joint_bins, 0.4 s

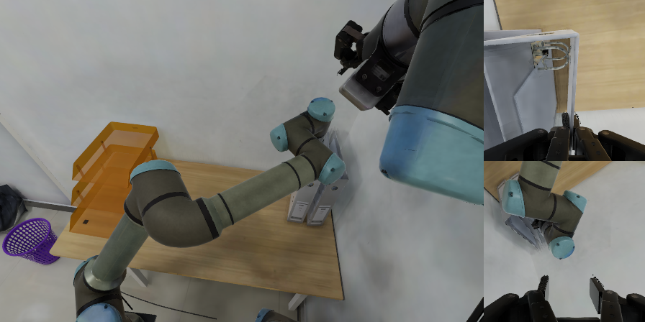R joints 74 -113 55 -80 -83 -335, 342 -227 798, 74 -6 -67, 42 82 39, 50. L joints 34 -51 45 -97 -80 -45, 607 -267 318, 27 -8 -96, 17 99 -4, 4. Camera -62 -56 986, 69 4 -73, 10 -99 4

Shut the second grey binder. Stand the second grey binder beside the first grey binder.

128 128 128 128 128 128 145 128 128 128 127 128 128 53
